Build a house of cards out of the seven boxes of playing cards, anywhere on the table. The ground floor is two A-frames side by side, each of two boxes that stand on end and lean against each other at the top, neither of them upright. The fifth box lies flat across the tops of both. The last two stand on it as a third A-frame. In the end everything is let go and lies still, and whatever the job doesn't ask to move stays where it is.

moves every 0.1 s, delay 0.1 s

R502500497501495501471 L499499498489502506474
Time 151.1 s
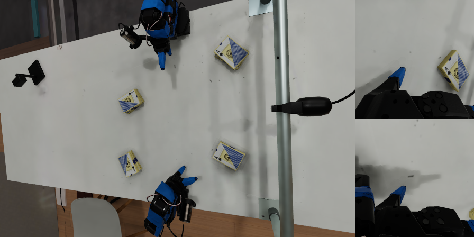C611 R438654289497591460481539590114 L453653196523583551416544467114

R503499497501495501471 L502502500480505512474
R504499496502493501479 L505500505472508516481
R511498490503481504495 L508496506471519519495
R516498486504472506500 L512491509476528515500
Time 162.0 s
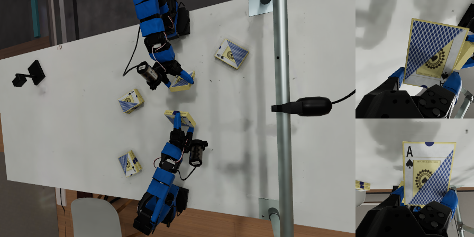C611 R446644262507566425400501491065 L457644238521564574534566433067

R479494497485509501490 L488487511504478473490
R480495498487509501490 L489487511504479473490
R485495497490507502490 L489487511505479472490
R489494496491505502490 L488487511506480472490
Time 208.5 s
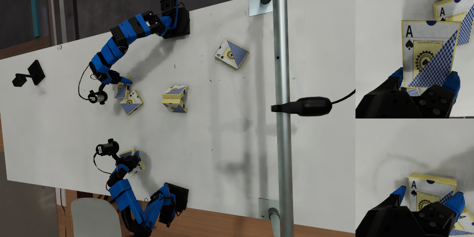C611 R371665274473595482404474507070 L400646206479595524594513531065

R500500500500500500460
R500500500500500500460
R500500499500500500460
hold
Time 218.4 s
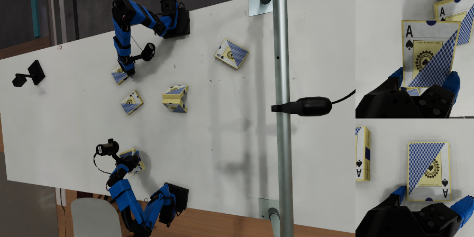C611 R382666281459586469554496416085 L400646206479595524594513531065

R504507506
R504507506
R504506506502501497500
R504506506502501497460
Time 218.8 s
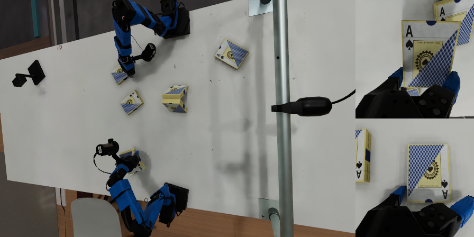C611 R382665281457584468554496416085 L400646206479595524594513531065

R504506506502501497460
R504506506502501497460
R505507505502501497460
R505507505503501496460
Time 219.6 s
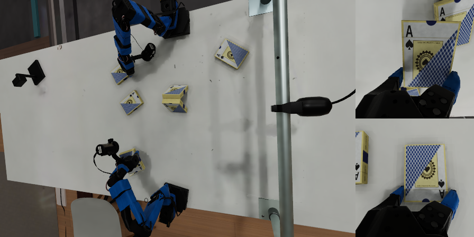C611 R381665282456584468553496415066 L400646206479595524594513531065

R503504502
R503503503
R502503502
R502503501
R503502501
R502502502
R501502501
R502502501
R502501501
hold
R500497500 L501499501501500501490
R499494499499500501490 L503499502502501501490
R497485498498500503490 L507499505504503502490
R496477497497500504490 L510499507506504503490
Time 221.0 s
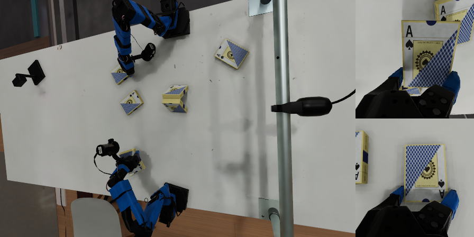C611 R382665282457584469553496415066 L401646206479594526595514529065

R492466490497495509490 L512498508507504503490
R486455483496489514490 L513498508507504503490
R485446477499481518490 L513498508508505503490
R484437469500473522490 L513498508508505502490
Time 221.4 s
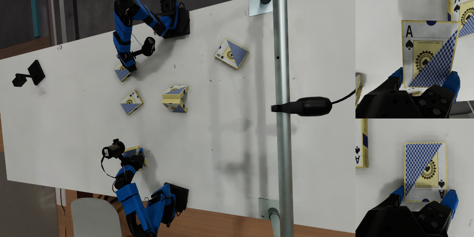C611 R387663285466590475558499419065 L406645210476590537596516524065

R486433465500469523490 L514498507508504502490
R490433466501467523490 L514498507508505502490
R493433466501466523490 L514497507508505502490
R496432467500466524490 L514497506509504501490
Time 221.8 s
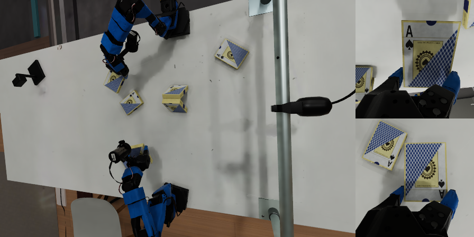C611 R386648275467589470587516453065 L412643213476584549597516519065

R500438468500465524490 L514498506509505501490
R503443468500465524490 L514499505508505500490
R505452469499465524490 L515498504509505500490
R507458471498466524490 L515498504509505500490
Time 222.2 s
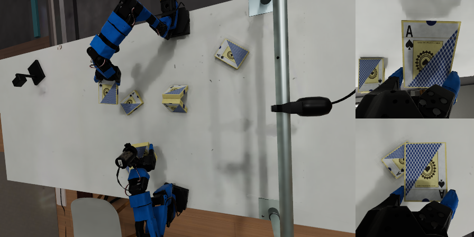C611 R389635265468588464594535501065 L418642215479577561598516514065

R509462473497467524490 L515498504509505499490
R510463474496468525490 L515498504509505499490
R512464474496468524490 L515497503509506499490
R513464475496468524490 L515497502509506499490
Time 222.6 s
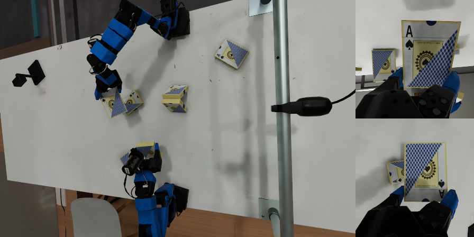C611 R394632256469585458574549546065 L424641217485568572599514508065

R515463475495468525490 L515497503509506498490
R516464477495469525490 L515497502509506497490
R517463478494469525490 L515498501508506497490
R518464478493469525490 L515498501509506497490
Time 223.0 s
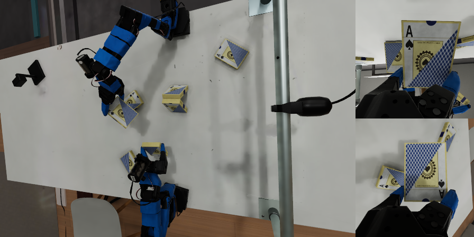C611 R401630248472582451532557576065 L431639218493559581599511501065

R519464479492469525490 L515498500509506496490
R520463480492469525490 L515497500508506496490
R521464481492470525490 L513498500507505497490
R522467482492470524490 L510499501506504497490
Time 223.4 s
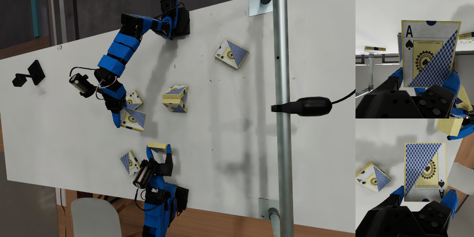C611 R409628241476579443481553582065 L437638218503549587600507493065

R523475484493470523490 L506500502504502498490
R524480485494470523490 L503501502
R524489486495470522490 L502502502
R524495485496470521490 L501503503500500499490
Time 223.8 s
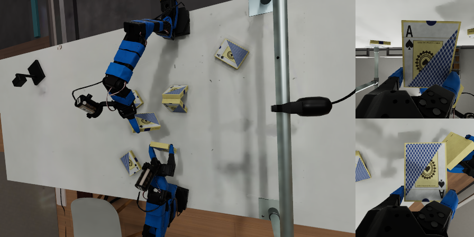C611 R417631236482579441436536568065 L439637219507543590599505490065

R524496486496469521490 L501504503
R525497486496469521490 L501504503
R523495487495471518490 L501503503
R521494486493474516490 L501503503
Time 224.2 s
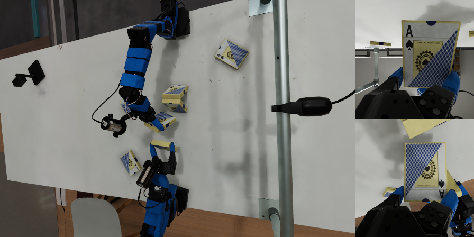C611 R426642234490583444407512535065 L439639220507544590599505490065

R516488487491480512490 L501502503
R511482488488486509490 L501501503
R506477488487492506490 L501501503
R503476490487496503490 L501500503
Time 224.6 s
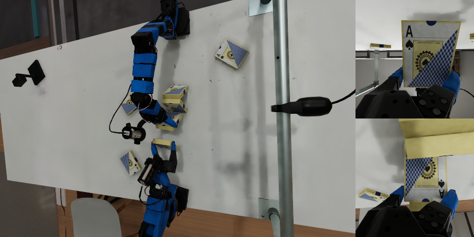C611 R432649232494584446401500511065 L440640221507545589599505490065

R503473490486497502490 L501499503
R502472491487497502490 L501500502
R502469490487497502490
R502469490487497502490
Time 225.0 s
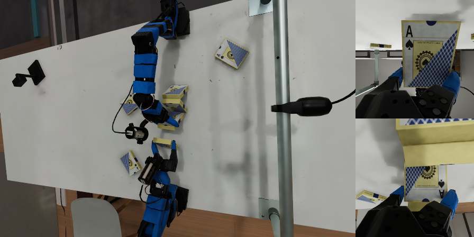C611 R432650232494584446401500510065 L440640222507544589599505489065

R502469490487497502490
R502469490487497502490
R501469490487498502490
R500475493489499502490
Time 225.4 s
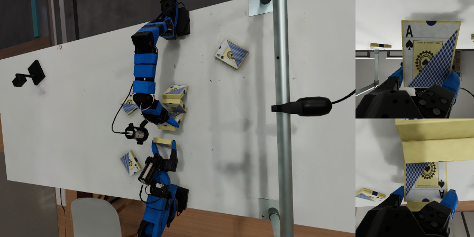C611 R432648231494582443400499509065 L440640222508544589599504489065

R500484496493499501490
R500493498
R500497499
R500498499
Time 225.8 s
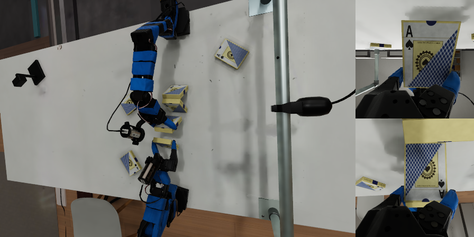C611 R432644230494578438400499508065 L440640222508544589599504489065

R500498499
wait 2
R499501500 L499501501
R498503501 L499502502
R498507502500500501490 L499504505
R496511503 L498507506499499500490
R495512503500501500490 L497509507498498499490
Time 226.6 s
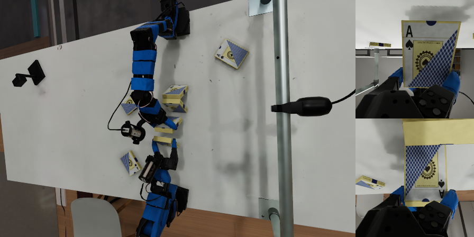C611 R432645229494577436400498507065 L440641223508544590599504489065

R495511503 L497509508
R497507503500501500490 L498505505
R497506502 L498505503
R496505501 L497506504500498500490
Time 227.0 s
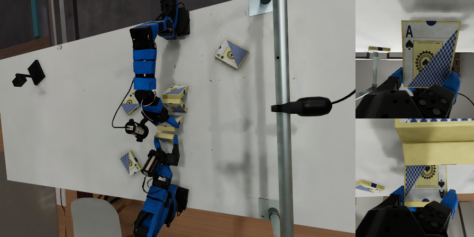C611 R432648230494576436400498507065 L440644225508545589599503490065

R496506502 L497506504
R496507503 L497505504
R497506502 L496505504499498500490
R497506501 L497506503
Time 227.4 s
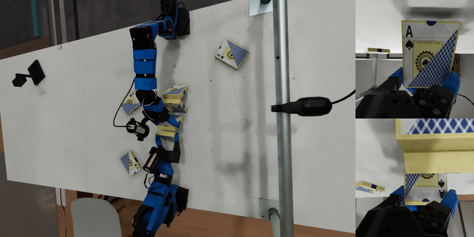C611 R432650230493576435400497507065 L440647227507546589599503490065

R497505501 L497504502
R497505502 L497503501
R497505502 L497502501
R497504502 L497501500
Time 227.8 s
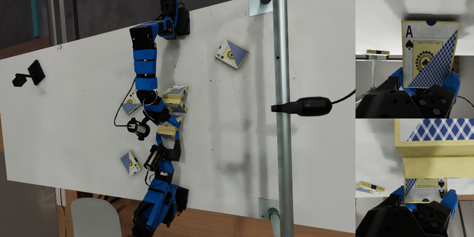C611 R432650230493576435400497507065 L440648228507546588599503490065

R497504501 L497501499
R498503501 L497502499
R497503501 L497502499
R498503501 L498501499
R500503501 L499501499
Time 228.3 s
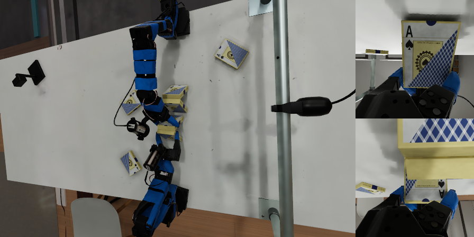C611 R432651230493576435400497508065 L440648228507546589600503491065

R499502501
hold
R500501500501500500514
R500501500501500500512
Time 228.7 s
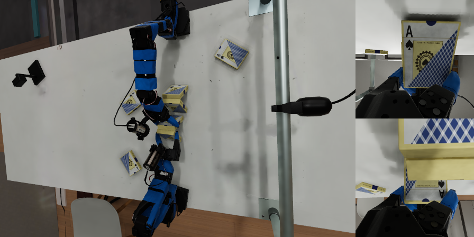C611 R432651230493576435400497508065 L440648228506546589600503491065

R499501501501500500510
R500501501
R501502501
R501502501
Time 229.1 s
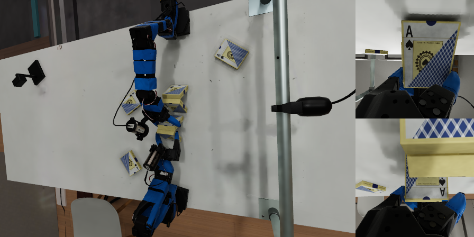C611 R431650230493575434400497508075 L440648228506546589600503491065

hold
R499500500500500500510
R497500500500501500510
R495500501500502500507
R493500501
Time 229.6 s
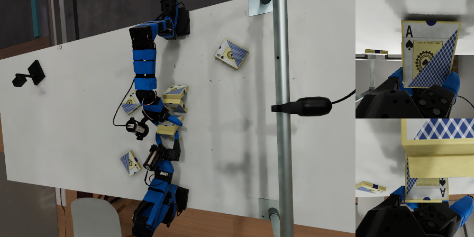C611 R431650230492575434400497508084 L440648228506546589600503491065

R494500500500502500500
R496500500
R498500500 L500500500500500500514
L500501500500500500512
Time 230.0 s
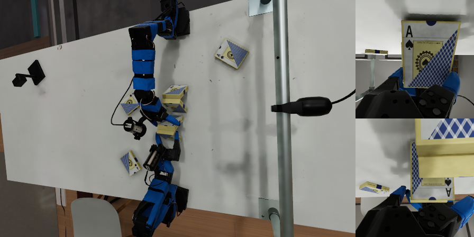C611 R429650230491575435401497510085 L440648228506546589600503491065

L500501500500500500510
hold
hold
hold
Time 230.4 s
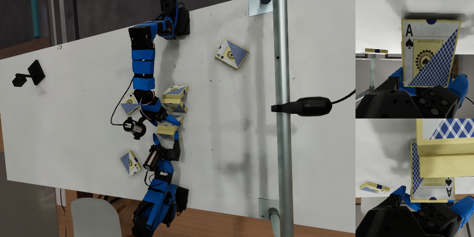C611 R429650230491575435401497511085 L440647228506545589600503491075

hold
L501500500500500500510
L502500500500501500510
L504500500500502500507
L506500500
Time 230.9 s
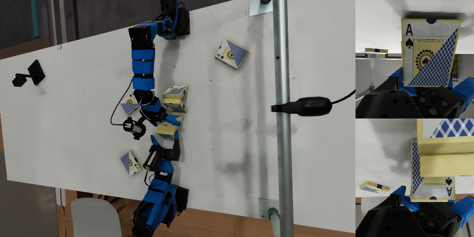C611 R429650230491575434401497511085 L440647228506545589600503491084

L505500500500502500500
L505500500
R500497501 L505499497500502500500
R499493501 L504497496
